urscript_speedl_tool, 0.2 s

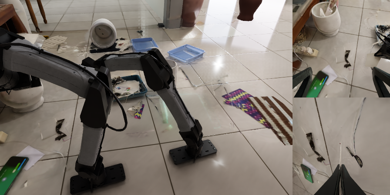R -265 583 686, -41 91 -9, 90 42 9, 3. L -408 328 494, -32 65 69, 91 1 40, 98. Camera 684, 0 61 79, 100 0 0

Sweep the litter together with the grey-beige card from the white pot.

speedl(in_tool([-0.023, -0.117, 0.092, 0.31, -0.05, -0.14]), a=5) # right
rq_move(255) # right
speedl(in_tool([0.000, 0.000, 0.000, 0.00, 0.00, 0.00]), a=5) # left
rq_move(0) # left
